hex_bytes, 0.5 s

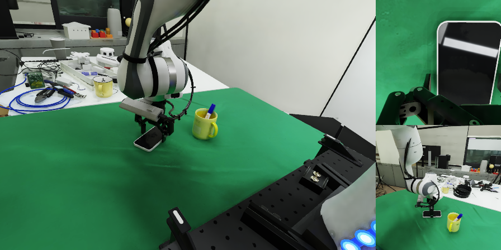R -69 449 604, 1 100 1, -89 0 45, 88. Camera 459, 7 53 85, 99 -13 0

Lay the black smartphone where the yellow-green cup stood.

8037FC800800800800001
